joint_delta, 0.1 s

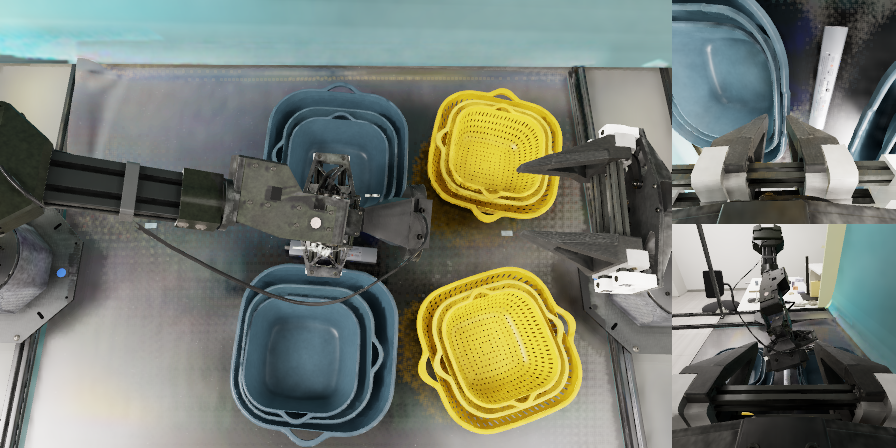R joints -4 -57 68 0 -10 1, 25 -183 306, 7 100 -4, 100 -7 0, 61. L joints 1 26 -2 22 67 -5, 82 11 84, 35 1 -94, -94 5 -35, 17. Camera -129 12 716, 29 -2 -96, 2 -100 3

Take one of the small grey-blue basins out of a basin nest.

L478493446479570458499
